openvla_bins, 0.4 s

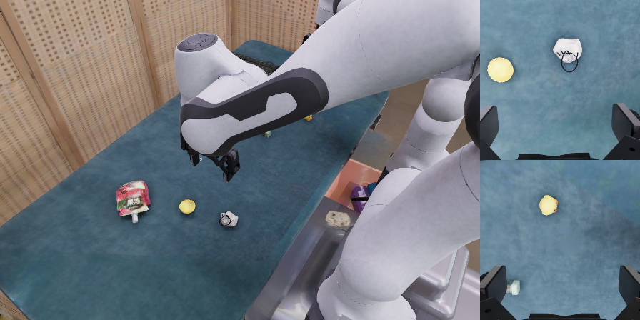R 252 -283 1108, -2 67 74, 82 43 -37, 85. L -67 24 827, 1 67 75, 83 41 -38, 85. Camera 864, 0 -68 -74

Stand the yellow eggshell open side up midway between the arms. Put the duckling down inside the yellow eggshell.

126 145 168 128 128 128 255 101 139 166 128 128 129 255
